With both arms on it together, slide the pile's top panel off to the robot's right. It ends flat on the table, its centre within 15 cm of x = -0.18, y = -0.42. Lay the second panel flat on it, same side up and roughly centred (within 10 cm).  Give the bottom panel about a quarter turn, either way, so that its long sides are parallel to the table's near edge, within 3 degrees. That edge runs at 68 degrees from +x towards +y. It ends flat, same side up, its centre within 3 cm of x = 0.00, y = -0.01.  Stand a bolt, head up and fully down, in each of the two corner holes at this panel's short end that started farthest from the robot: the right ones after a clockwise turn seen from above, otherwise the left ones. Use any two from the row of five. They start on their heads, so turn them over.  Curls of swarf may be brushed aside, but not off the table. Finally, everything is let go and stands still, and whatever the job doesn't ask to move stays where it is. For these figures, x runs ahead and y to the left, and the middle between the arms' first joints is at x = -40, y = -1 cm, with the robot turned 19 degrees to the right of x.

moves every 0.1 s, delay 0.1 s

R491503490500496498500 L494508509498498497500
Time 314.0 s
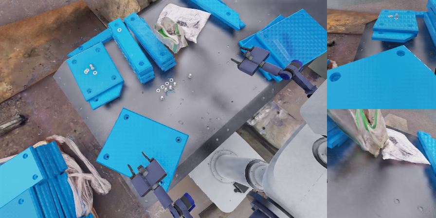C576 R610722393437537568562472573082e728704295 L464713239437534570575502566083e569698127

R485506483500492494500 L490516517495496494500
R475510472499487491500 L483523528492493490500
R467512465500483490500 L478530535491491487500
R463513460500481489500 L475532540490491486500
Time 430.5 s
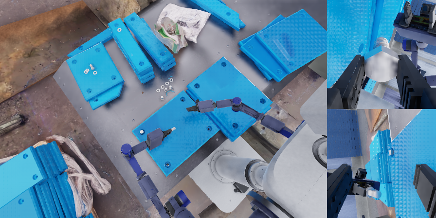C576 R538754312406531489530595510046e672708268 L510757276583534545515410540022e505710180

R518496505524487494508 L495508454488507524490
R518496505524487494506 L494508454489507525490e505500466
R517496505524487494507 L494508454488507525490e505499469
R517496506524487495505 L495507455488507524490
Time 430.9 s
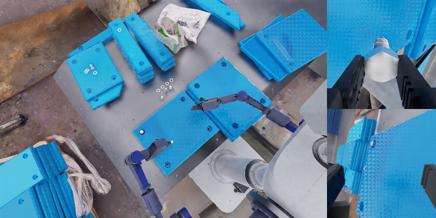C576 R545752314412544485532581550057e681711275 L507760257567569528550431552022e506711164

R517495506524487495508 L494507454488508524490
R517495505524487494506 L493507454488507524490
R517496505524487494507 L493506456489507523490
R517496506524488495505 L492505457489507523490
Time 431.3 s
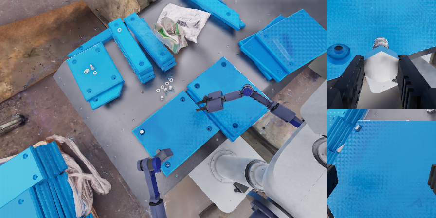C576 R552750316419557487524554581067e688713283 L505763237538592507575464555022e506709152

R517496506524488495508 L494506462490506520490
R517496505524487494506 L497506468491505517490
R515496505521489495506 L499515485494503511490
R512496505518491496500 L501525499497502506490
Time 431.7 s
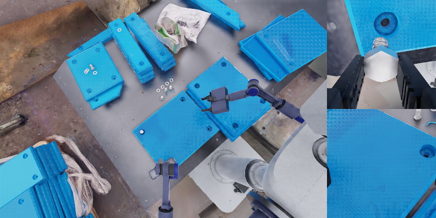C576 R560748319425566494510519598077e694714289 L503767223511599491585495552022e507707144

R509497503513493497500 L502526505499501503490
R507498503510495497500 L504525509
R504499501505497499500 L502514506
L501502502
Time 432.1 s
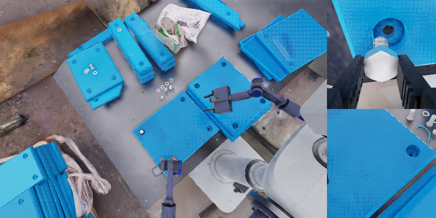C576 R563747320429570500501501600080e697714292 L504777224507599488586500551022e508708146

hold
hold
hold
L501503501
L502507502
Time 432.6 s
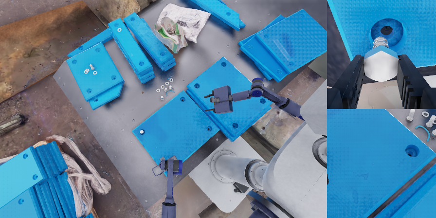C576 R564747320429570500500500600080e697714293 L505778224507599489586499551022e509708146

L502507502
L502507502
L503507502
L503507502
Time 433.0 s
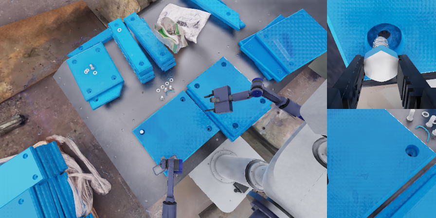C576 R564747320429570500500500600080e697714293 L505780225507599489586499551022e509708147

L501504501
hold
hold
hold
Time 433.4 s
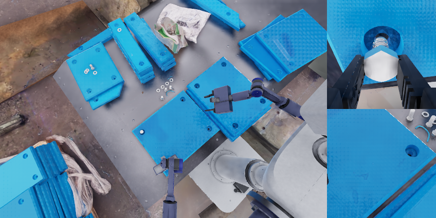C576 R564747320429570500500500600080e697714293 L506782226507599489586500551022e510708147

L501502500
L502503501
L502503500
L501503500
L500503500
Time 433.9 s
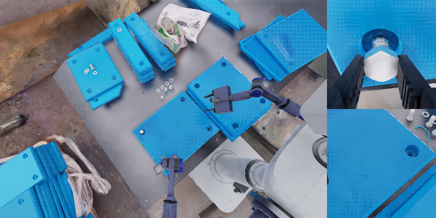C576 R564747320429570500500500600080e697714293 L506783226507599489586499551022e510708147

L500502500
L500503500
L500504500
L500502500
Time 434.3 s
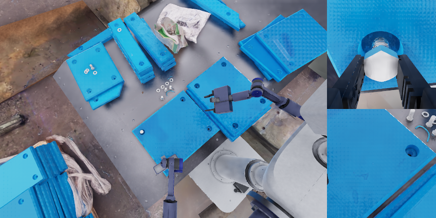C576 R564747320429570500500500600080e697714293 L506784226507599489586500551022e510708148

L500502500
L500500500
L500500500
hold
L500500500
L500499500
L500498499
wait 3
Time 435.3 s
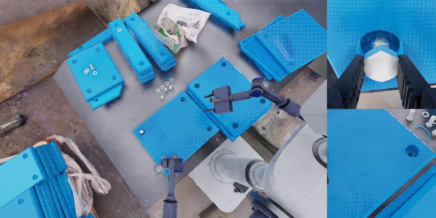C576 R564747320429570500500500600080e697714293 L506784226507599489586499551022e510709147

hold
L500497500
L500495501
L501497499
L501498497
L501499498
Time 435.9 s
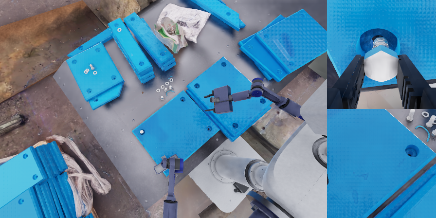C576 R564747320429570500500500600080e697714293 L506783226507599489587499550022e510708147

hold
hold
hold
L498500500
L497500501
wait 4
L499501500
L499503500
L499504501
L500504500
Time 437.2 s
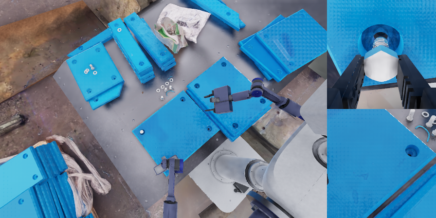C576 R564747320429570500500500600080e697714293 L506783225507599489586499550022e510708147

L500502500
L500503500
L500504500
L500504500
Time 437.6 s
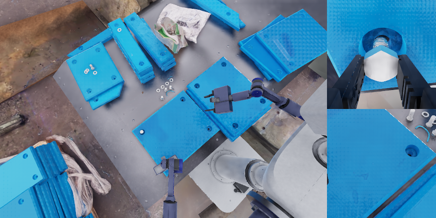C576 R564747320429570500500500600080e697714293 L506785225507599489586499551022e510708147

L500504500
L500503500
L499503500
L499504500
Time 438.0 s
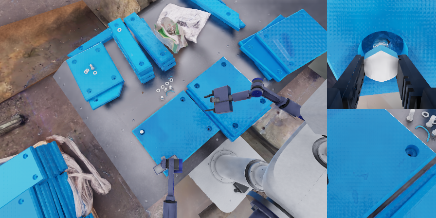C576 R564747320429570500500500600080e697714293 L506786225507599489586499551022e510708147

L500505500
L500503500
L500501500499500500514
L500500500499500500512
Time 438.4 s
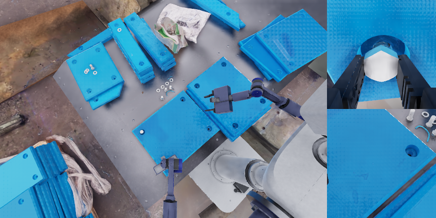C576 R564747320429570500500500600080e697714293 L506788225507599489586499551024e510708147

L500500500500500500508
L500500500
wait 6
L499488500
L499476501
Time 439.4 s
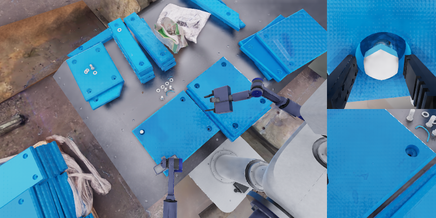C576 R564747320429570500500500600080e697714293 L506787225507599488586500550034e510708147

L502463499501500500511
L503453496500500500511
L506452491500500500529
L509452489500500500525
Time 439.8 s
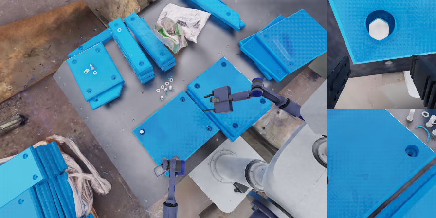C576 R564747320429570500500500600080e697714293 L507770224507599488586500550051e509708147

L508464490500500500525
L506474493500500500513
L503487496500500500505
L500497500
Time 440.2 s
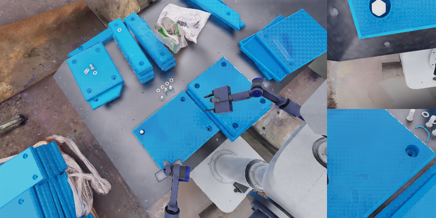C576 R564747320429570500500500600080e697714293 L509756221507599488586500550081e509708146

hold
hold
hold
hold
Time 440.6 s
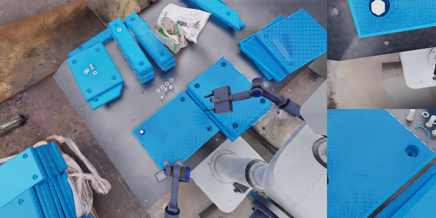C576 R564747320429570500500500600080e697714293 L510755221507599489586500550081e509708146

hold
hold
hold
hold
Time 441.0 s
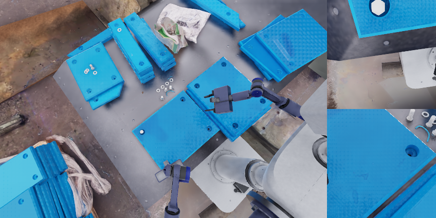C576 R564747320429570500500500600080e697714293 L510755221507599489586500550081e509708146

hold
hold
hold
hold
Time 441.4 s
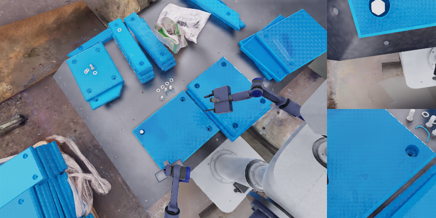C576 R564747320429570500500500600080e697714293 L510755220507599489586500550081e509708146

done
